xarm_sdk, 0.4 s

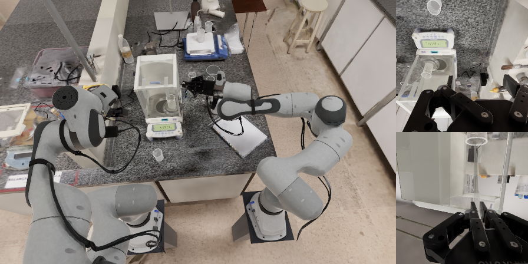R 573 50 307, 40 91 -14, -92 40 -2, 11. L 344 354 393, 45 2 -89, 0 100 2, 87. Camera -197 24 1119, 51 -2 -86, -8 -100 -2
right.set_servo_cartesian([572.8, 50.2, 307.1, -171.5, 82.1, -105.0])
right.set_gripper_position(109)
left.set_servo_cartesian([343.6, 353.8, 392.9, 178.8, 26.9, 179.3])
left.set_gripper_position(849)

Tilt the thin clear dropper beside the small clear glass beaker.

right.set_servo_cartesian([533.8, -8.2, 303.6, -110.6, 84.5, -44.7])
right.set_gripper_position(0)
